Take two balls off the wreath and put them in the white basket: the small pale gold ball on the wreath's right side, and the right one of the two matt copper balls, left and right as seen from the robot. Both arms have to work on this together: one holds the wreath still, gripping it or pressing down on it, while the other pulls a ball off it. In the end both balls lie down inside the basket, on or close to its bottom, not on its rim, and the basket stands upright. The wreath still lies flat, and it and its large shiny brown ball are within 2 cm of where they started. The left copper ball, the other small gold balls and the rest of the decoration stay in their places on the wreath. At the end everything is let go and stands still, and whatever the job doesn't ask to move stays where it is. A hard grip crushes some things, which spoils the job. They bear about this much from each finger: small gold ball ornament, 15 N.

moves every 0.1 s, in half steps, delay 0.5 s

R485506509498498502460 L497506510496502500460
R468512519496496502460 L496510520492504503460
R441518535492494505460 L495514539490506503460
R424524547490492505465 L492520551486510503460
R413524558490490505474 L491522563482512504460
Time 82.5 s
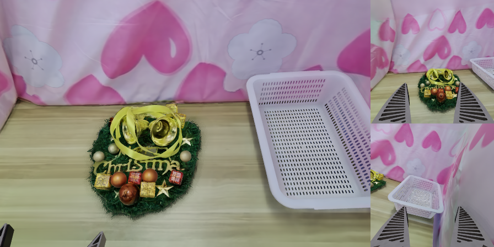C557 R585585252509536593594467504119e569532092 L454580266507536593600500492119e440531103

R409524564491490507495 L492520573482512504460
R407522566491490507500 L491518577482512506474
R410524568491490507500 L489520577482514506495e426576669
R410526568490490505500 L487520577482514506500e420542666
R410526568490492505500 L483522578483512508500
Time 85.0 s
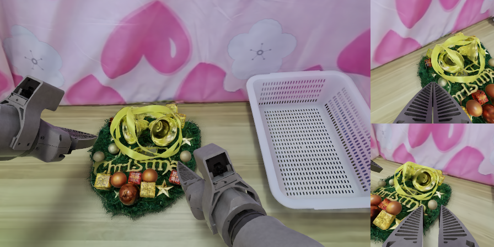C557 R499624307469567568591501541039e544576174 L441618322521588542589500455000e393525213

hold
R496504504 L505512510
R495510508 L510526521
R495514512 L514538527
R495516516 L514546525
R493518517 L509550513e509506513
R493516517 L507546507e505504508
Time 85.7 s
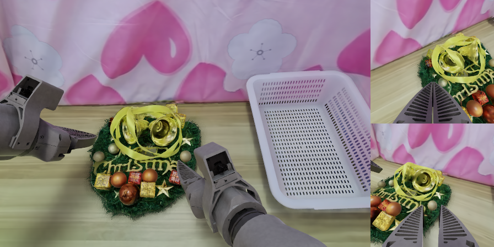C557 R499624307469566568591501541039e544576175 L441618322521588542589500455000e394525213

R493516517 L497524508
R493516517 L499516506
R495512512500502502500 L500516502
R497508508 L502516498
R498504502e511502509 L502510498
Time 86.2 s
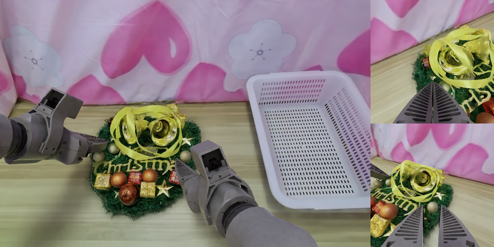C557 R497628311469567568591501541039e543575177 L444630326521589541589500455000e397528217

Re513504507 L502506498
R504502500 L502504498
L502504498
L502504498
L500504498
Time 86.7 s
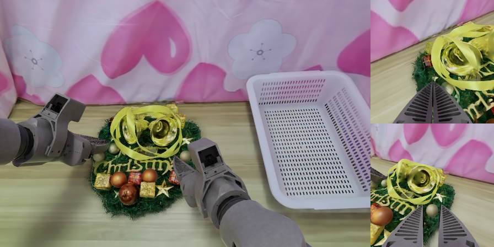C557 R496631314468566568592503540039e542575178 L443634327521588542589500455000e397529218

hold
hold
hold
hold
R500500500500500500495
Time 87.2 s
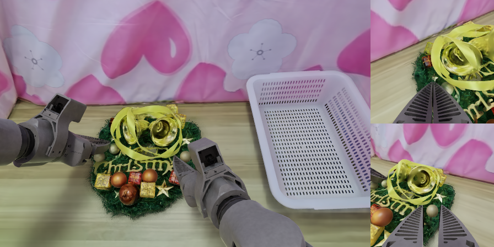C557 R496631314468566568592502540039e544575179 L443634327521588542589500455000e398529218

R500500500498500500495
R500500500498500500495
R498498502500500500495
R498500500500500500495
R498500500500500500495
R500500500500500500495
R500500500500500500495
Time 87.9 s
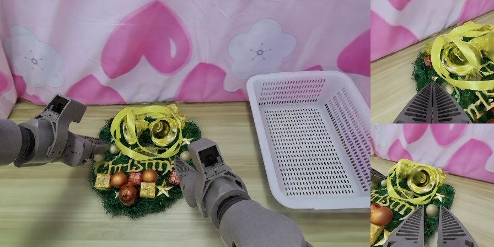C557 R496631314469567568592502540034e544575179 L443634327521588542589500455000e398529218

R500500500500500500495
R500500500500500500495
R500500500500500500495
R500492500500500500508
R500482500
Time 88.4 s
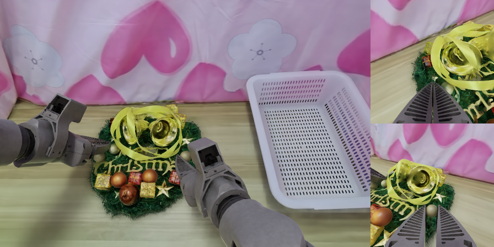C557 R496631314469567568592502540026e544575179 L443634327521588542589500455000e398529218

R500472500
R500466502
R500464502
R500462502
R500476500
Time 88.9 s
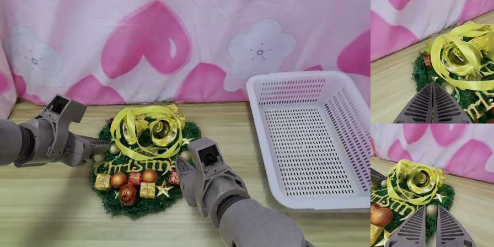C557 R496630313469567568592502540026e544575180 L443634327521588542589500455000e398529218

R500490500e508502505
Re510504503
R506500501
hold
hold
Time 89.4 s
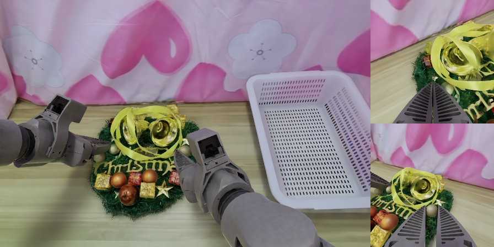C557 R496623314469567568592502540026e543574181 L443634327521588542589500455000e398529218

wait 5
R516488503502504504500
R533476505505508506500
R563460509509518509500
R581446511513524513500
R593438512515528515500
R600436513516530517500
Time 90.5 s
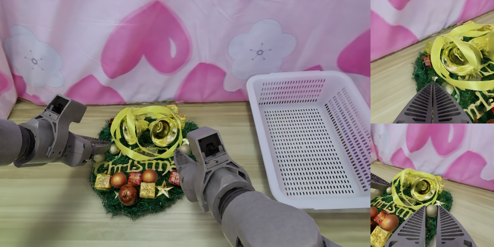C557 R496621314469566568592502540026e544575181 L443634327521588542589500455000e398529218

R610452515511526513500
R616468516505522508500e516506499
R618484518502518502500e527508514
R626498519500516496500
R624506521500516496500
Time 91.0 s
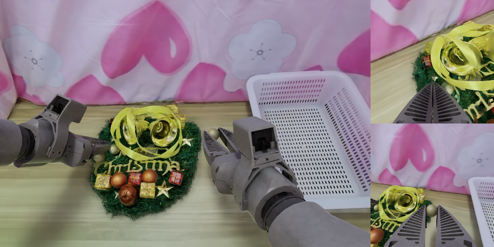C557 R515608318476556580597508523026e545576174 L443634327521588542589500455000e398529218

R622506523500516496500
R597536530494512497500
R574562538488508497500
R542584541482504500500
R518592543482502500500
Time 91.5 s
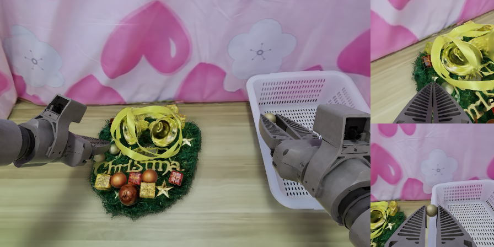C557 R545602322489552585599511506026e548577175 L443634327521588542589500455000e398529218

R505586540484500499500
R507574536486502499500e515486555
R508552527490502499500
R510534521494500499500
R501514512
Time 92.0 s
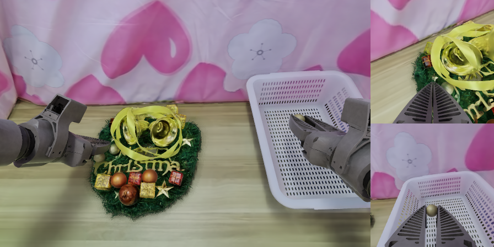C557 R564617330497561579600509497026e553576186 L443634327521588542589500455000e398529218

R501502506
hold
hold
hold
hold
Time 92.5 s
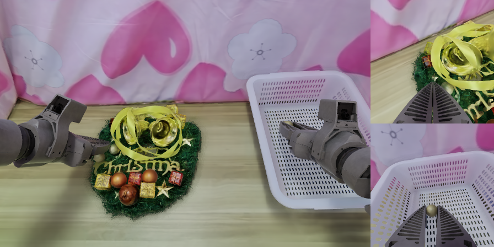C557 R565632336498569572600508496026e556574196 L443634327521588542589500455000e398529218

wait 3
R499478494504500500520
R499458486508500501520
R497434466512500501512
R496416454516500501500
R485406447520500500500
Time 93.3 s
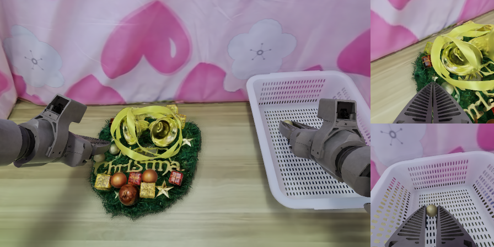C557 R565632336498569572600508496026e556574196 L443634327521588542589500455000e398529218

R477408444522500500500
R441438441512496503500
R408464440506490503500
R391490441502488504500
R389504445500490504500
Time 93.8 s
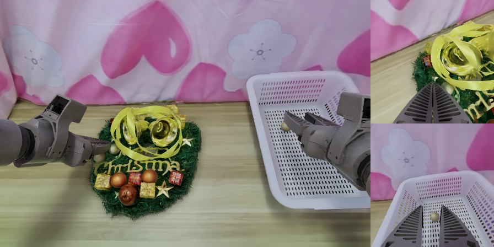C557 R564614332497559581600509497044e555576187 L443634327521588542589500455000e398529218

R387506450500490504500
R389508449500490504500e487496445
R391518447491490509500e477490466
R389526445483490514500
R385532444477492518500
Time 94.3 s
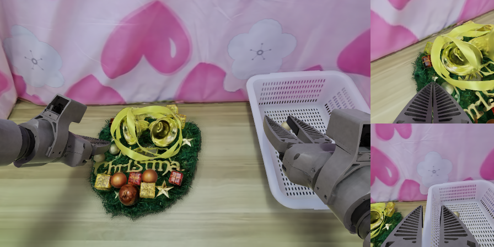C557 R542601319489550586599512506044e550578170 L443634327521588542589500455000e398529218

R385540442472492521500
R385542442472490521500
R385538444474490520500e459478510
R400542456477492516500e475486514
R422544475481494512500
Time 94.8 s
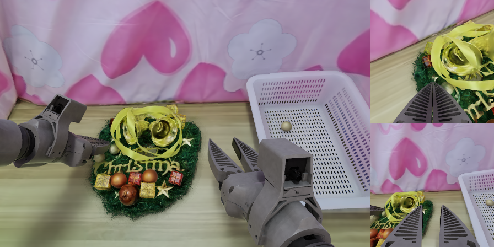C557 R513604306476554581597521514044e542575162 L443634327521588542589500455000e398529218

R445534491489496507500
R466524503492498505500
R486512503e511508513
R496500504e515510507
R510504505
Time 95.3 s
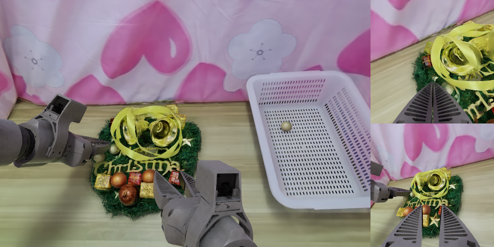C557 R485614294461565565590540515044e531570164 L443634327521588542589500455000e398529218

R504502502
hold
hold
R497510508
R489520515
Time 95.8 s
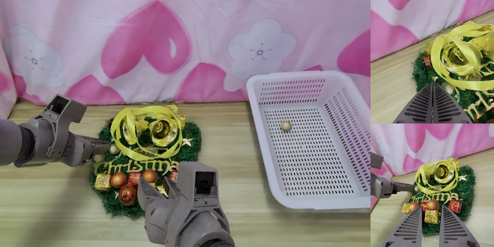C557 R479618293457567561589544515044e530569167 L443634327521588542589500455000e398529218

R486524519
R486526521e526514522
R488522521e532518521
R496520520502502498500
R497510510
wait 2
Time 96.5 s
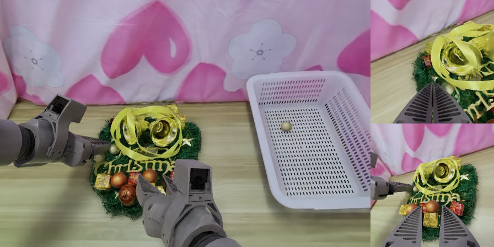C557 R476622296457567561589544514044e531570169 L443634327521588542589500455000e398529218

hold
hold
hold
hold
R502500500500500500495
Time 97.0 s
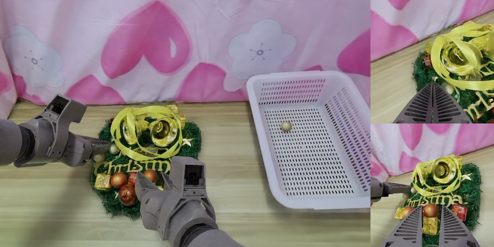C557 R475625299458567562589544514044e535572172 L443634327521588542589500455000e398529218

R500500500500500500495
R502500500500500500490
R502500500500500500490
R500500500500500500490
R500500500500500500490
R500500500500500500495
R500500500500500500495
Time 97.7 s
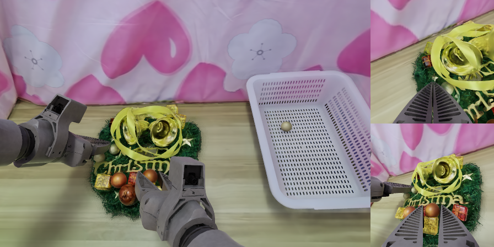C557 R475625299458566562589544514037e535572172 L443634327521588542589500455000e398529218

R500490500500500500495
R500482500500500500505
R500472500
R500470500e513506515
R498466500e518508519
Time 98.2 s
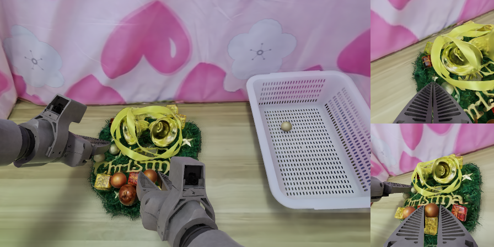C557 R475625299458566562589543514033e535572172 L443634327521588542589500455000e398529218

R506466505
R500476502
R496490500
hold
hold
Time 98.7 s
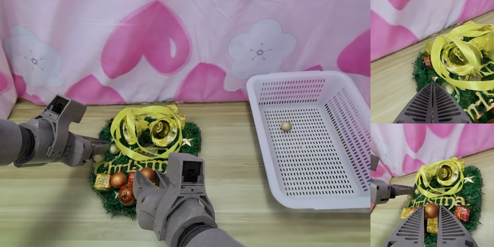C557 R475620298458567561589544514033e535572173 L443634327521588542589500455000e398529218

hold
R520492502502502498500 L502478500
R541486507505506494500 L502456500
R577480511513512487500 L502430498504498498500
R603478511516516481500e552526471 L500416496506496497500
R618472514518518480500e560528471 L497424464516488495500
R624468517520518478500 L495426442527478492500
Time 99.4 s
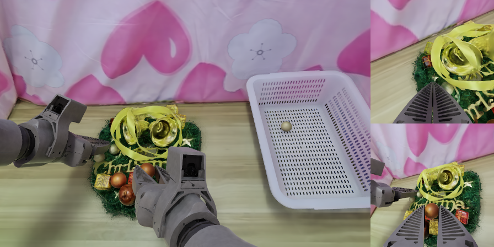C557 R476615299458566562589543514033e536572174 L443634327521588542589500455000e397529217

R628468517520520478500 L495452416527476492500e451474356
R624468515520520478500 L498464404525476492500e465492352
R626476513516518481500 L503474415519482492500e481512375
R626482513512514481500 L507488423511486493500e493526396
R634492516507514483500e523504492 L512514449501494494500
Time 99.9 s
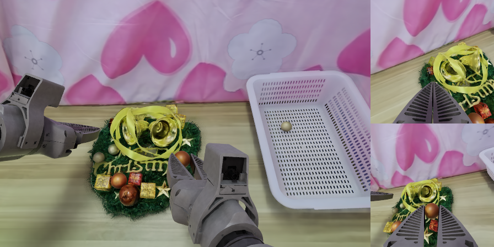C557 R498608303475562575595529508033e545576169 L442614325521583552592501462000e392525207

R630500517501512486500e516502503 L507506485
R624508513497510486500 L502492504
R624506517499510486500 L505488506
R603528527495508488500 L505488508
R585556533489506491500 L503488508
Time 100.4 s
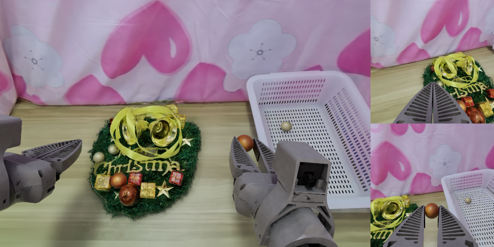C557 R530602308498553585599512495033e556579164 L441604310515571569597501477000e386526181

R551582538484504497500 L501490506
R522596540480502502500 L502494504
R503592540480500504500
R503580538482500504500
R502556528488500503500
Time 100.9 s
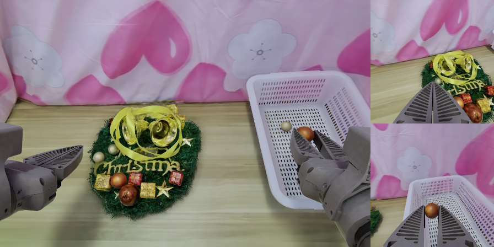C557 R561606314512555583599501486033e562580169 L441605309516571569597500477000e386527179

R500536520492500503500
R499514512
R501500506
hold
hold
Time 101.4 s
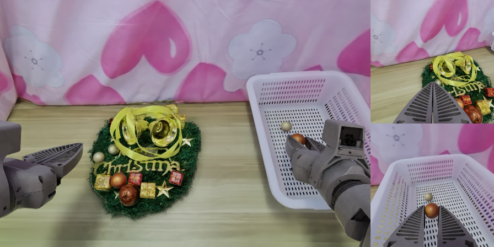C557 R566628322512567573599499485033e563579182 L441604310516570569597500477000e386527179

hold
R495478494506500499523
R493456487510500499523
R490428473516500497514
R485408461520500496500
R486410459518500494500
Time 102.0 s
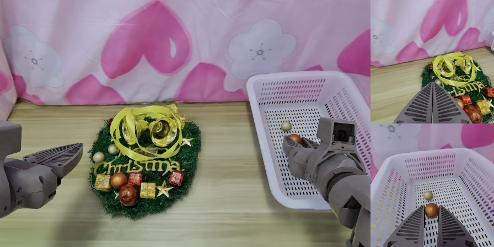C557 R566632324512569571599499485033e563578185 L441604310516570569597500477000e386527179

R489418463516500495500
R491442471512500497500
R496464478508500497500
R499484488
R502496496
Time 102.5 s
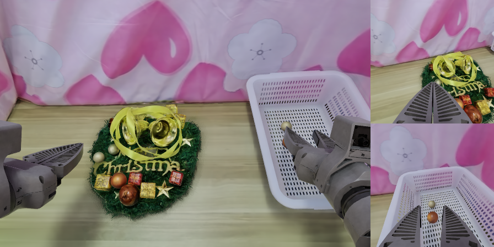C557 R563614320512559580599500485053e562580176 L441604310516570569597500477000e386527179

hold
hold
hold
hold
hold
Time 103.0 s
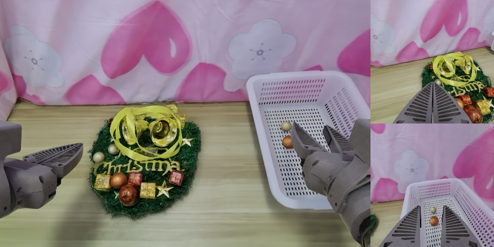C557 R561602315513552584599500485053e562580169 L441604310516570569597500477000e386527179

hold
hold
hold
hold
hold
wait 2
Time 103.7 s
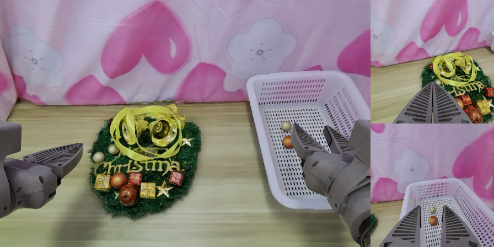C557 R562602315513552584599499485053e562580169 L441604310516570569597500477000e386527179

hold
hold
hold
hold
hold
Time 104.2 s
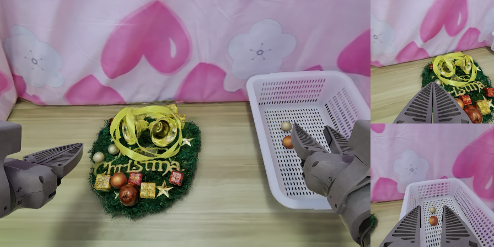C557 R562602315514552584599499485053e562580169 L441604310516570569597500477000e386527179

done
